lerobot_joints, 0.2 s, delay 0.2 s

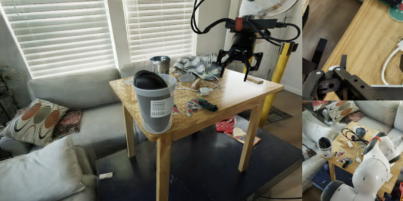R joints -13 -14 -1 -135 30 101 49, 404 29 62, -14 56 -82, 96 28 3, 75. Camera 163 590 284, 70 -53 -48, -63 -78 -7
{"j1.pos": -13.5, "j2.pos": -13.8, "j3.pos": -0.6, "j4.pos": -134.8, "j5.pos": 30.3, "j6.pos": 100.9, "j7.pos": 48.7, "grip.pos": 86}

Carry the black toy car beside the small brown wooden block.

{"j1.pos": -11.6, "j2.pos": -24.1, "j3.pos": 3.7, "j4.pos": -146.7, "j5.pos": 42.3, "j6.pos": 111.3, "j7.pos": 62.8, "grip.pos": 94}
